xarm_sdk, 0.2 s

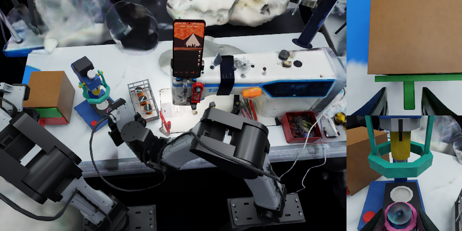R 299 216 111, 80 56 -21, 57 -82 0, 30. L 312 468 105, 58 -2 -81, -6 -100 -2, 34. Camera -105 65 826, 47 -4 -88, -8 -100 0
right.set_servo_cartesian([298.5, 216.0, 111.0, 179.2, -77.9, 35.6])
right.set_gripper_position(259)
left.set_servo_cartesian([312.1, 467.5, 105.0, -178.7, -35.8, -4.2])
left.set_gripper_position(293)

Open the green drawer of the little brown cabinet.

right.set_servo_cartesian([298.7, 216.2, 111.4, 179.2, -77.9, 35.6])
right.set_gripper_position(220)
left.set_servo_cartesian([312.1, 463.1, 92.6, -180.1, -34.9, -2.9])
left.set_gripper_position(254)
